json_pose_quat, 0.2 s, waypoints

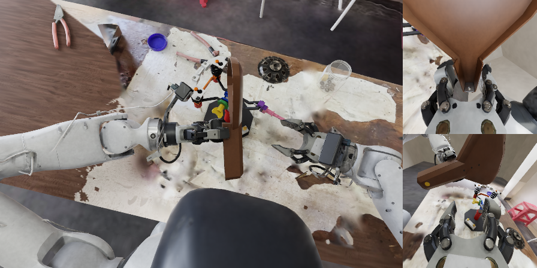R 395 -120 288, 15 99 1, 96 -15 24, 61. L 360 16 318, 24 -97 6, -41 -4 91, 61. Camera 159 27 868, 31 7 -95, 22 -98 0
{"right": {"position": [0.395, -0.120, 0.288], "rotation": [0.394, -0.475, -0.518, -0.592], "gripper": 0.061}, "left": {"position": [0.360, 0.016, 0.318], "rotation": [0.690, 0.681, -0.058, 0.236], "gripper": 0.061}}

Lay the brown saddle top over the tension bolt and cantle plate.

{"right": {"position": [0.388, -0.114, 0.289], "rotation": [0.349, -0.424, -0.556, -0.624], "gripper": 0.062}, "left": {"position": [0.359, 0.016, 0.318], "gripper": 0.020}}
